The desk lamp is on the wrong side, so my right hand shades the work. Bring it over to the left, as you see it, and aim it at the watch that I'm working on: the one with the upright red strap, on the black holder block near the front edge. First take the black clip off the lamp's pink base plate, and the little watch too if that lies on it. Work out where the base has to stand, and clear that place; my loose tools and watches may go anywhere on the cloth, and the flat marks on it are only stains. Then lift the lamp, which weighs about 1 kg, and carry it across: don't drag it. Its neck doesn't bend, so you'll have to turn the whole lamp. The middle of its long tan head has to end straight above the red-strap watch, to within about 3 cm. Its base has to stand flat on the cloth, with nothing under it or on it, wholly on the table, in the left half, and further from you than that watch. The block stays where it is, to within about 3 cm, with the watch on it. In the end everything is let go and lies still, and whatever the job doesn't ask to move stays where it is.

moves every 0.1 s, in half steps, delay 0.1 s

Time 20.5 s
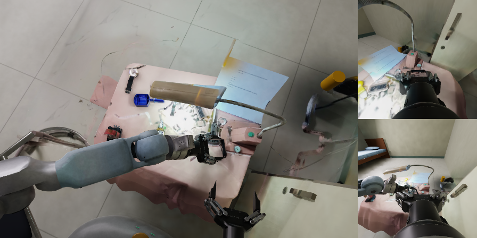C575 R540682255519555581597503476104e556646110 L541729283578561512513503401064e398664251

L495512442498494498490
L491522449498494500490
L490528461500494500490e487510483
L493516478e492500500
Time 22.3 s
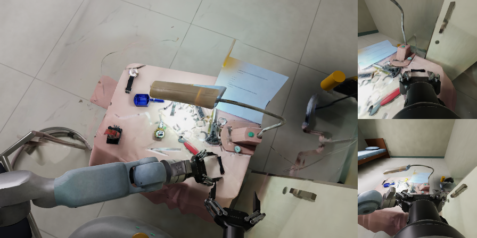C575 R540682255519555581597503476104e556646110 L539737272578561515518502402079e394668246

L496474500e489488515
L498474500e491486517
L498478500
L500488498
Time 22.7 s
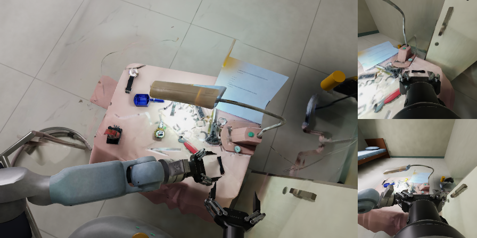C575 R540682255519555581597503476104e556646110 L538733272578561516518502402079e393667247

L500494500
hold
hold
hold
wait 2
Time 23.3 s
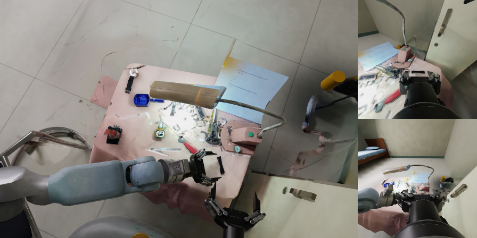C575 R540682255519555581597503476104e556646110 L538732272578561515518502402079e392667248

hold
hold
L504498504500498500460
L510494509500496500460
L523490519498492502470
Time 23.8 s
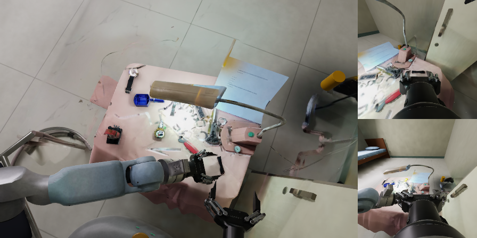C575 R540682255519555581597503476104e556646110 L538732272577561517519503402050e394667248

L532488528496488502489
L538488536496486500500
L534496534498488502500e541492512
L526500530498490502500e535488516
